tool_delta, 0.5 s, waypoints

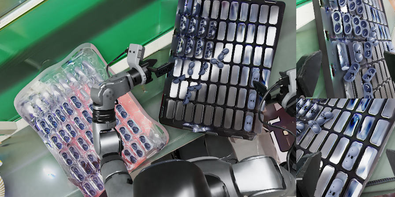R 226 739 134, -39 60 70, 92 24 31, 80. L -84 734 195, 68 54 49, 72 -62 -32, 80. Camera 864, -17 98 11, 98 18 0

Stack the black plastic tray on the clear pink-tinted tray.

R501503502499500499500 L510513509496500502500
